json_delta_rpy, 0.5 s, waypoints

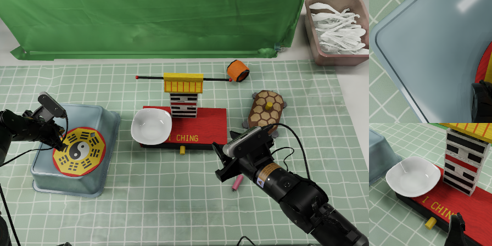R 254 -110 261, 70 51 -50, 59 -81 0, 47. L 341 352 129, 41 -11 -90, -63 -76 -19, 0. Camera 6 -30 848, 45 2 -89, 2 -100 -2

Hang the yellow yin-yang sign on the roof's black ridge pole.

{"right": {"position": {"x": 22.3, "y": 29.2, "z": 1.8}, "rotation": {"roll": -3.0, "pitch": -5.7, "yaw": 4.5}, "grip": 0.48}, "left": {"position": {"x": 0.5, "y": 12.4, "z": 17.6}, "rotation": {"roll": -1.7, "pitch": -0.9, "yaw": 8.1}, "grip": 0.12}}
